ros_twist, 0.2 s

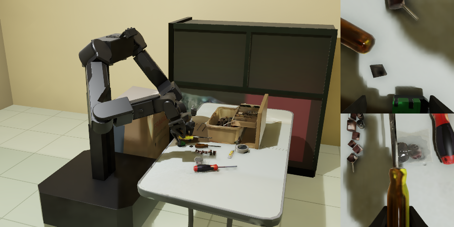R 459 -225 135, 39 11 -91, 25 -97 0, 21. L 415 -63 27, 28 -17 -95, -57 -82 -2, 61. Camera 936 -1734 818, -32 88 -34, 94 34 0

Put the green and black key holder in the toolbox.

right_twist: {linear: {x: 0.000, y: 0.000, z: 0.000}, angular: {x: 0.00, y: 0.00, z: 0.00}}
right_gripper: {position: 0.014}
left_twist: {linear: {x: 0.001, y: 0.000, z: -0.011}, angular: {x: 0.00, y: 0.00, z: 0.00}}
left_gripper: {position: 0.061}
